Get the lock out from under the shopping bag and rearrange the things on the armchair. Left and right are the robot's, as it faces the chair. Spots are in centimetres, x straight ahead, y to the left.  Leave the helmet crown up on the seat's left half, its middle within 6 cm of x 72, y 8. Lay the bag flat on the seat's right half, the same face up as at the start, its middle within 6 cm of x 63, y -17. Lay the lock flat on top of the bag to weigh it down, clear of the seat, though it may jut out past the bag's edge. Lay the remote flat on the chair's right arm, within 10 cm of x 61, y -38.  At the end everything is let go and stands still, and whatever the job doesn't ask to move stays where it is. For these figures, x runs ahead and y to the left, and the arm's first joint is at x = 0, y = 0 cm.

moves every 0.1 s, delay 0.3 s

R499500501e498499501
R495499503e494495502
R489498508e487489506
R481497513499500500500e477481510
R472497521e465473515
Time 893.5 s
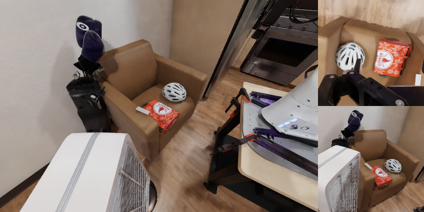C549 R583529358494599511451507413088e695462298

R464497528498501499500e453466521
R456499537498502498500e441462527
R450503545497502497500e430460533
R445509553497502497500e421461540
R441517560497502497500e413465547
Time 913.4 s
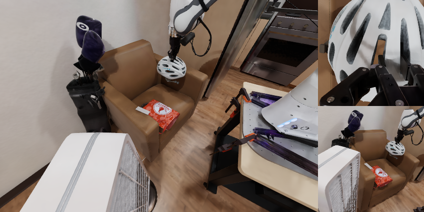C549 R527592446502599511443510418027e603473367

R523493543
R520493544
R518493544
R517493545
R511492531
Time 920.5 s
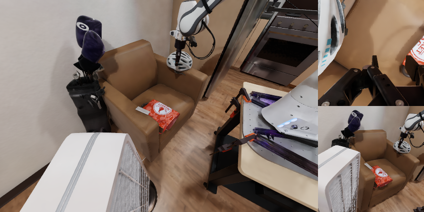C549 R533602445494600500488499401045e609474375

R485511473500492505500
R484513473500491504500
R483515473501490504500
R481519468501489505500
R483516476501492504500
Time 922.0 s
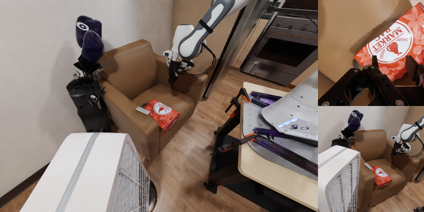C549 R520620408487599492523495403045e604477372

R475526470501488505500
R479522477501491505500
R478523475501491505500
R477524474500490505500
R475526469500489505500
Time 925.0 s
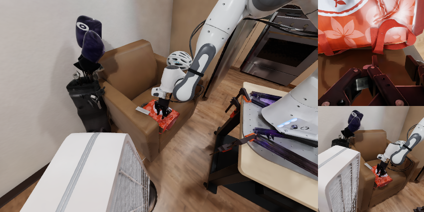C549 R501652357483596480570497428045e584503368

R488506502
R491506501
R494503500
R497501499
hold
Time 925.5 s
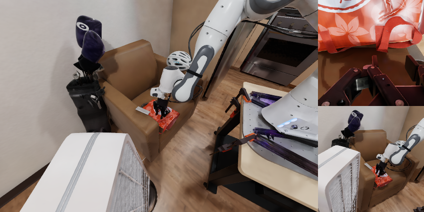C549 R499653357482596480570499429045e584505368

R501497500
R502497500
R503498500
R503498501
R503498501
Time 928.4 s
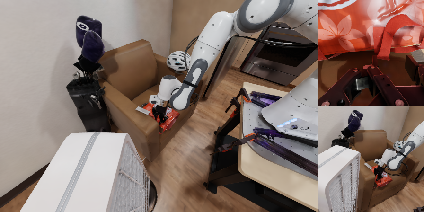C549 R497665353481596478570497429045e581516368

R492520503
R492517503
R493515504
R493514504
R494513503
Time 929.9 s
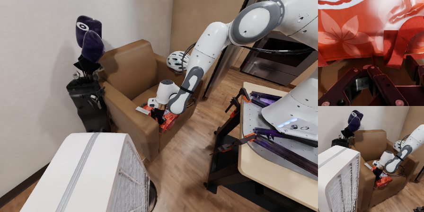C549 R493672354481596480571500429045e579524365

R503498499
R503498499
R503498499
R503498499499501500460
R502498499499501500460
R502498500499500500460
R501497500500500500468
R500497499500500500478
R500497498500500500488
R500498498500500500493
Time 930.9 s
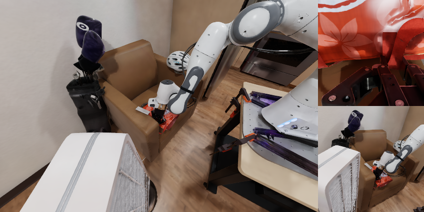C549 R494672354481596480570499429017e579523365

R499498498500500500493
R499499499500500501493
R498499499
hold
hold
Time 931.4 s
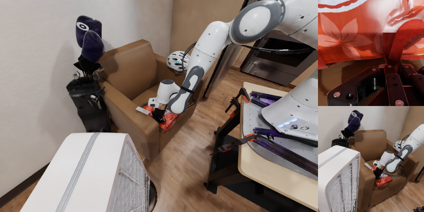C549 R494672354481596480570499429007e579523365

hold
R499478510
R501457520
R502438530
R506427537
R511425541
R514427542500497497493
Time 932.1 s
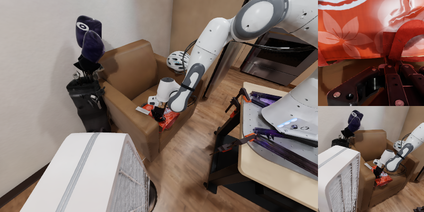C549 R493666356479596480570500428007e580519367

R515434545500498497493
R514439546500498497493
R513450545502505494493
R512459542505512491493
R512468539505519491493
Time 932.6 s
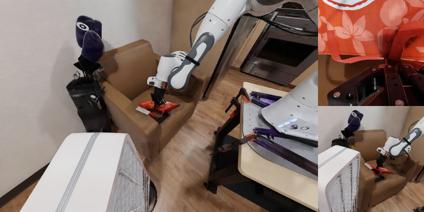C549 R493640372479596481568501427007e589500373

R514473538505523492493
R517477536503524494493
R518481534502522496493
R518484530501519497493
R513489520501513497493
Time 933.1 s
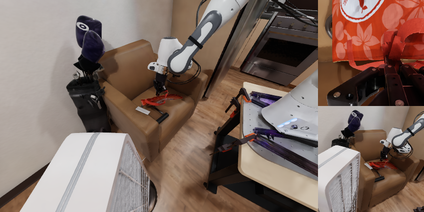C549 R497627388483598488553499415007e594489373

R510490516501511498493
R508491514501510499493
R507492514501509499493
R506492514501508499493
R505492513501507500493
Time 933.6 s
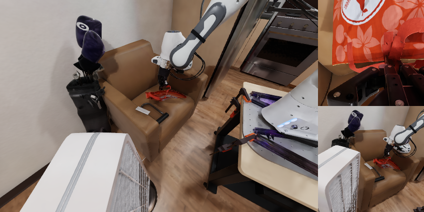C549 R502622396483598492535499406007e597484371

R504492512501507500493
R504493512501506500493
R503493513501506500493
R502494511501505500493
R500495508501503500493
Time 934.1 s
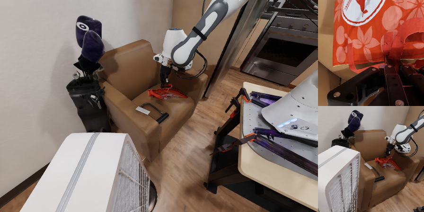C549 R505621399484598494526498403007e598482371

R499496506
R499497505
R499497505
R498497505
R498497504
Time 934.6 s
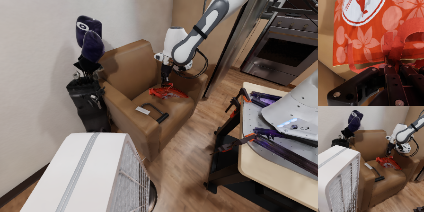C549 R506620401484599495522498402007e598481370

R498498503
R498499501
hold
hold
hold
hold
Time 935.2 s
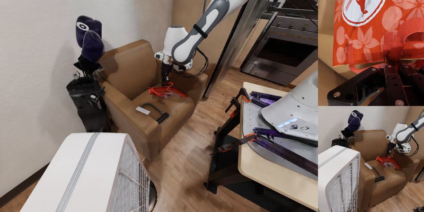C549 R506619402484599495521499402007e598480370

hold
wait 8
R501501515500501500493
R503501530500502500493
R504502543500503500493
R504504537
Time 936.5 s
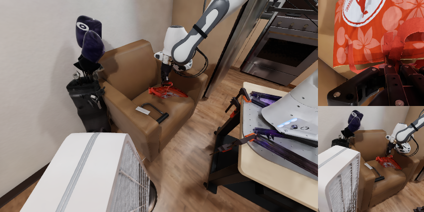C549 R505619402484599496521499402007e598481370

R503506539499501500493
R502507540498500500493
R502507544498500500493
R501506535
R501511537498500501493
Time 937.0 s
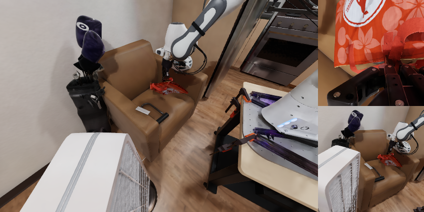C549 R507617415484599498516501401007e600482373

R501516538
R501520543
R500519534
R506529522499496500493
R510538509499492500493
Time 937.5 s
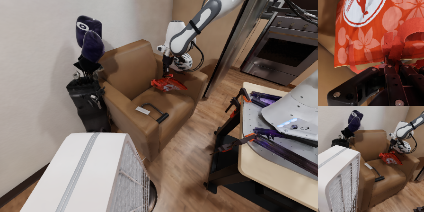C549 R509619429483599498513500401007e600487378

R510533502499492500493
R511534492499490501493
R511533485500489502493
R513535477500487502493
R514532481501489502493
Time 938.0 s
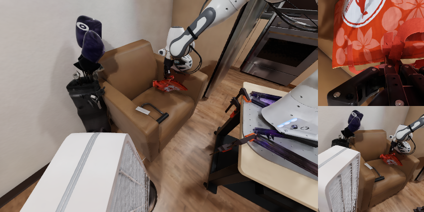C549 R512628434485599496517499401007e600495382

R517538481501488502493
R516540480501487502493
R516542478500485502493
R512532482500488502493
R510534482500488503493
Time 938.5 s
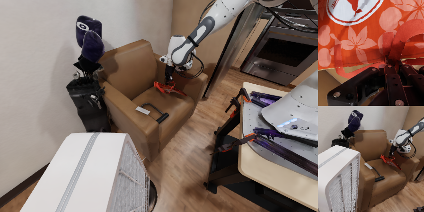C549 R515638427486599494527498404007e600498383

R509536482500487503493
R510541480500485503493
R508534484500488503493
R508537484500489503493
R507538484500489504493
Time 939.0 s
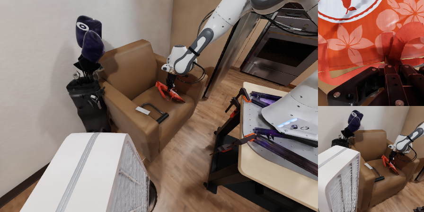C549 R520650421487599492540498408007e599504385

R507538485500489503493
R506538486500491503493
R504534490500494503493
R502530493500496503493
R500521497501496503493
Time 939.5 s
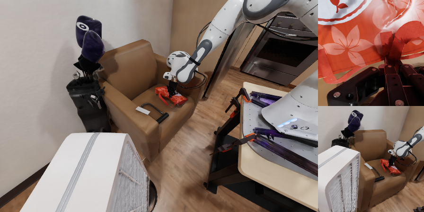C549 R524662414488599490549498413007e598511386

R500519498501497503493
R499517498501497502493
R500516498501497502493
R500516498501497502493
R500517498501497502493
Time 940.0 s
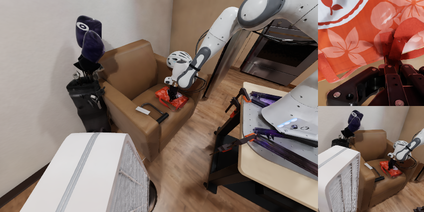C549 R525670411487599489551497414007e597517387

R500517497501497502493
R500517497502496502493
R500514498502496502493
R500512499502496502493
R500510500501497502493
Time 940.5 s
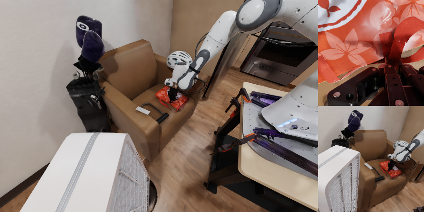C549 R526673410487599489551497414007e597520387

R500508501501497501493
R500508501501497501493
R500508501501497501493
R501507500501497501493
R500505501
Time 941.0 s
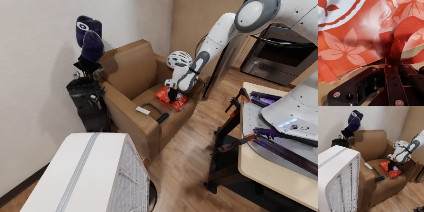C549 R525675410487599489551498414007e597521387

R500503501
hold
R500499502
R501498501
R501498501
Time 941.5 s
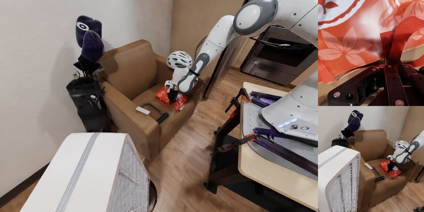C549 R525677409486599490554499416007e597523387

hold
hold
hold
R500498498
R500498498
